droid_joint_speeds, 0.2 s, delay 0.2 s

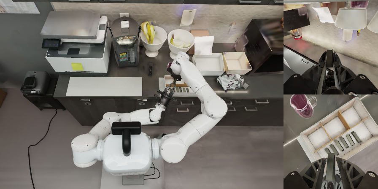R joints 23 -36 -16 -85 177 29 -86, 505 -324 169, 22 -13 -97, -53 -85 0, 16. L joints 42 -103 3 -58 150 30 -52, 466 -299 157, 77 -50 40, 55 84 1, 15. Camera -158 -44 1167, 48 -3 -88, -3 -100 2

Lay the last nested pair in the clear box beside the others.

[0.00, 0.00, 0.00, 0.00, 0.00, 0.00, 0.00, 0.88, 0.02, 0.12, 0.02, -0.24, 0.04, -0.09, -0.08, 0.67]
